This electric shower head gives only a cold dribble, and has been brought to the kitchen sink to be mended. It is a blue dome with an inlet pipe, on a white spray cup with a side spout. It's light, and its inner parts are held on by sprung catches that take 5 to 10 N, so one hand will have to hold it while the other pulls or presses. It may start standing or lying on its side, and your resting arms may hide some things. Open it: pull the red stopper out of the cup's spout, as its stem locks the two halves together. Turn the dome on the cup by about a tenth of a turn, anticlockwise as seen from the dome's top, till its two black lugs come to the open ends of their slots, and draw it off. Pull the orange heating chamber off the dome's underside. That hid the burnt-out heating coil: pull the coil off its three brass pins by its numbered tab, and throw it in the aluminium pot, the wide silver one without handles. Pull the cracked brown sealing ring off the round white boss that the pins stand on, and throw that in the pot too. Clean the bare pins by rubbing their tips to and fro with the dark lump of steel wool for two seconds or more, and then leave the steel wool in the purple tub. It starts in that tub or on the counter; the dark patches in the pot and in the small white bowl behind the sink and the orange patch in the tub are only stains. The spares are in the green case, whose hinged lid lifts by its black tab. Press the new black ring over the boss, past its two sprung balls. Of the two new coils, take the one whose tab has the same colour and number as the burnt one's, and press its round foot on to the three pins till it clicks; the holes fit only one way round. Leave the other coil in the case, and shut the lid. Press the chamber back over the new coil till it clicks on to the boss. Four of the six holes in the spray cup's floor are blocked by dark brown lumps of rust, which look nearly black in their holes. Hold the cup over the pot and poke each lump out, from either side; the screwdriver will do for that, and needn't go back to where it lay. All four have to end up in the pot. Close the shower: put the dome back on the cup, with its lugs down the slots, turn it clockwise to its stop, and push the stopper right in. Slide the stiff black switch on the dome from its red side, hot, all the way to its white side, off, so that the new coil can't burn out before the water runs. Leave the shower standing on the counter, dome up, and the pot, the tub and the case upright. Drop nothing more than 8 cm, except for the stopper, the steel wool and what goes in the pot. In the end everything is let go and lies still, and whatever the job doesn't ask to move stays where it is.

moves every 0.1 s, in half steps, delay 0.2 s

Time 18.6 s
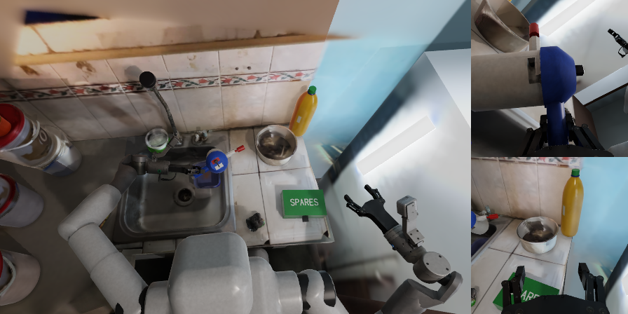C563 R593688312461527588591499540072e585716198 L466732351599516497512418444024e380683287

L603506448435512488490e545532530
L581498449447512490490e536526522
L549498464466510494490e523516513
L518500482488504497490e509508505
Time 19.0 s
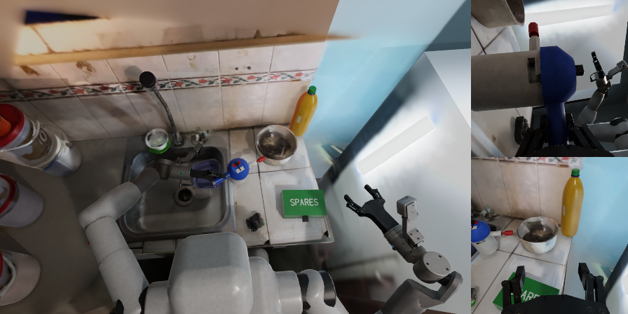C563 R593688312461527588591499540072e585716198 L487733343599503487502401489024e389689293

L504500497
hold
L500504496
L500502496
